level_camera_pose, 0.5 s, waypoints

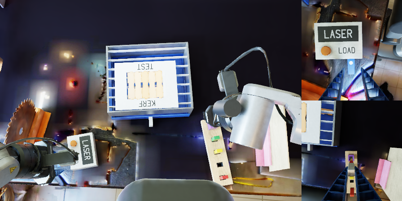R 196 956 203, -4 97 22, 99 0 17, 14. L -277 1090 81, 34 94 6, 17 0 -99, 35. Camera 1142, 0 97 25, 100 0 0
R549739301496597522599500517014 L431772270534594506517500401035

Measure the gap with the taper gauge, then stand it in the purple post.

R549742300496597522599500517000 L431772270534594506517500401036
